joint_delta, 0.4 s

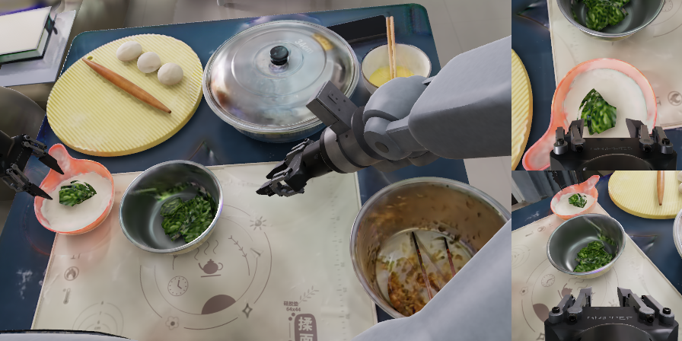R joints -115 -49 44 112 96 3 -23, 420 -111 182, 18 66 -73, 90 -41 -15, 34. L joints 128 53 -35 -76 -64 -20 48, 490 330 99, -4 -34 -94, -99 12 0, 60. Camera -7 -197 856, 55 13 -82, 4 -99 -13

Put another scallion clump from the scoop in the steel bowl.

R500500500500500500500501 L510498500517509479507501
